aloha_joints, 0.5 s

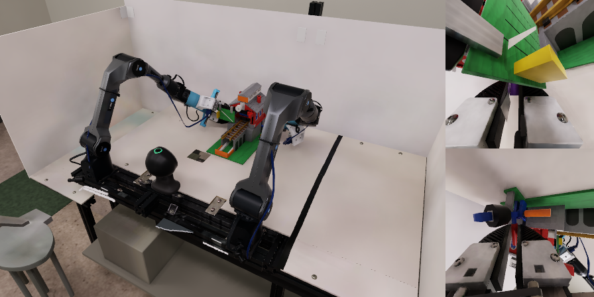R joints -6 118 -74 80 47 52, 494 -148 220, 50 68 -53, -85 49 -17, 12. L joints -12 122 -72 84 -38 0, 486 43 192, 48 -72 -50, -70 3 -71, 17. Camera -543 -509 840, 71 40 -57, 49 -87 0
[-0.210, 2.135, -1.264, 1.469, -0.668, 0.004, 0.18, -0.109, 2.057, -1.289, 1.402, 0.821, 0.913, 0.13]

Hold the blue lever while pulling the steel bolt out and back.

[-0.131, 2.121, -1.238, 1.515, -0.722, 0.014, 0.00, -0.109, 2.057, -1.290, 1.402, 0.821, 0.913, 0.00]
